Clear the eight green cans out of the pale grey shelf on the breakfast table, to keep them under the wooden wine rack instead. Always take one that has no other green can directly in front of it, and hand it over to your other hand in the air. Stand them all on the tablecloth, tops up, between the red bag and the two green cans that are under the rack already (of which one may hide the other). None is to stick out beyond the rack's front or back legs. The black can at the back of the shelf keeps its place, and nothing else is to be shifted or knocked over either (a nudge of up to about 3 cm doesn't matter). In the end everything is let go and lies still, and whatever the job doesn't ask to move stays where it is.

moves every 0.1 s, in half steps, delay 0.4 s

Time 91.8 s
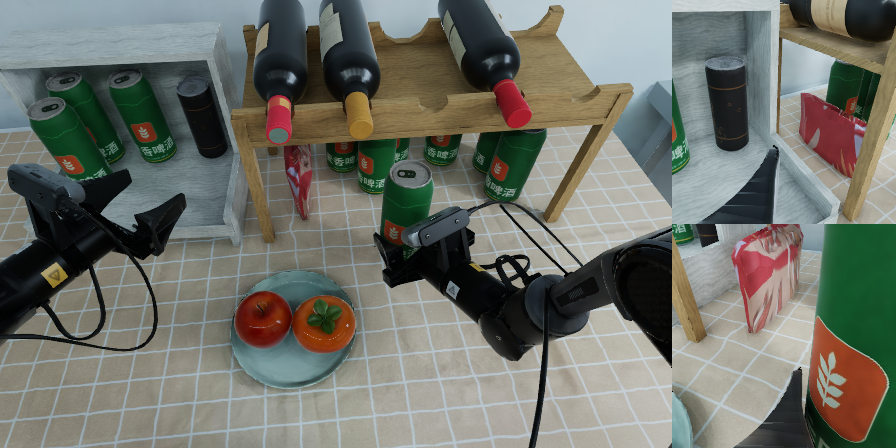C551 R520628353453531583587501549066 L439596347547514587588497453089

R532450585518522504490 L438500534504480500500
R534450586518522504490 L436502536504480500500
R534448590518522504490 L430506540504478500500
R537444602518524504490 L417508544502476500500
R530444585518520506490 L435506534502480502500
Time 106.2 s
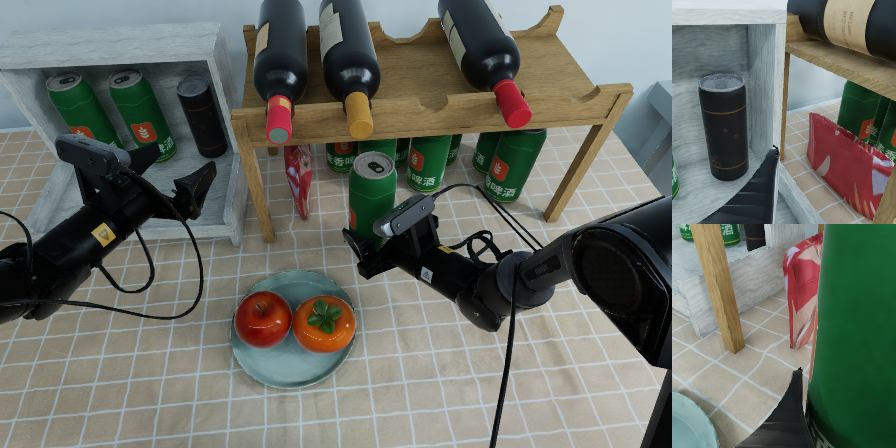C551 R506629358438528574577502564066 L446595360543512590590497457089

R472436580519516510490 L447510547500480504500
R477438568519512510490 L445510549500480502500
R480442560517512510490 L443510553500478502500
R478442562517510510490 L434512562502474504500
R481440552519508510490 L447510547500478504500
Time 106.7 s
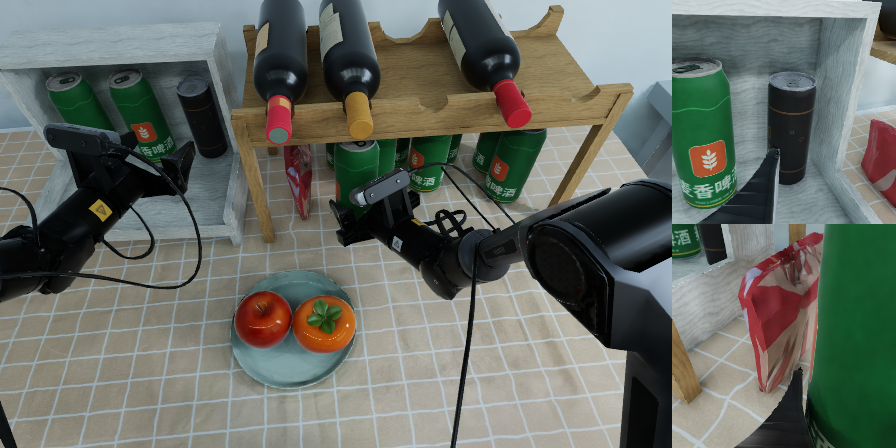C551 R501630372447528580583501556066 L435598371528512595596497472089

R489464535515506507490 L452508540500482504500
R496482522512504505490 L458506536500484504500
R499492514510504505490 L461504534500486504500
R497488514510502505490 L465504531500488502500
R497480514511502507490 L470504523500490502500
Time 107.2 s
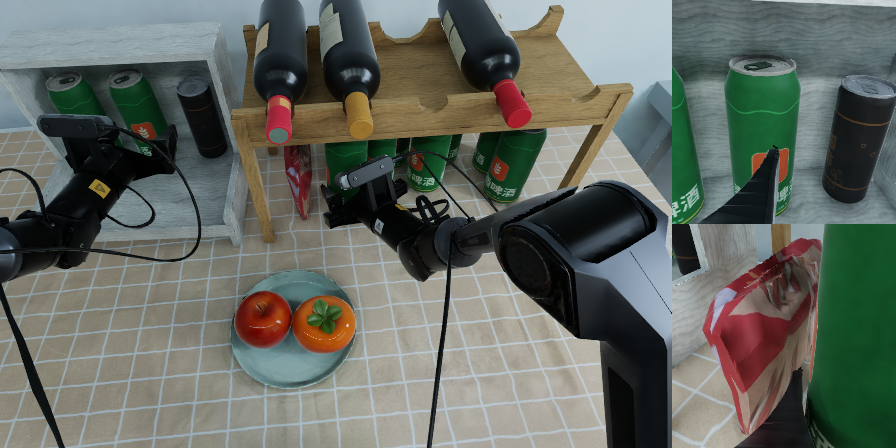C551 R498631380451528583586500551066 L424601382513512598599497487089

R499478514511502507490 L476502520500492502500
R499480514512502505490 L483500514500494504500
R497484510510502505517 L485500513500494504500
R497488506508502505517 L483500512500494504500
R498492502506502503513 L483500512500494504500
